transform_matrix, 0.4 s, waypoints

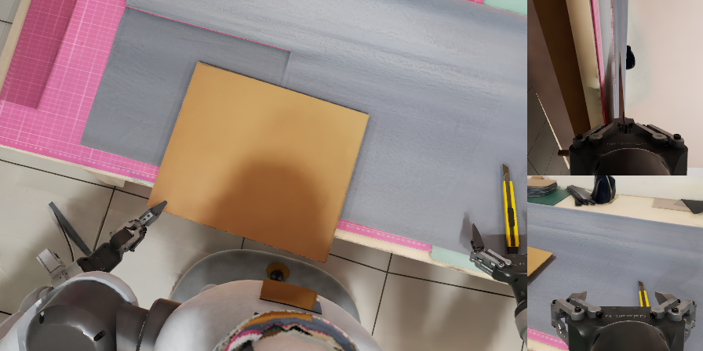R 297 -344 134, 78 21 -59, 26 -96 0, 102. L 193 258 36, 85 -52 -2, 2 -2 100, 2. Camera 99 36 1211, 16 4 -99, 24 -97 0
right matrix: 0.570 0.263 0.779 0.297 0.154 -0.965 0.213 -0.344 0.807 -0.002 -0.590 0.134; gripper: 0.102
left matrix: 0.521 0.019 0.853 0.193 0.854 -0.016 -0.521 0.258 0.003 1.000 -0.025 0.036; gripper: 0.002

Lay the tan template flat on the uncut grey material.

left matrix: 0.519 0.003 0.855 0.185 0.855 -0.005 -0.519 0.127 0.003 1.000 -0.005 0.027; gripper: 0.000
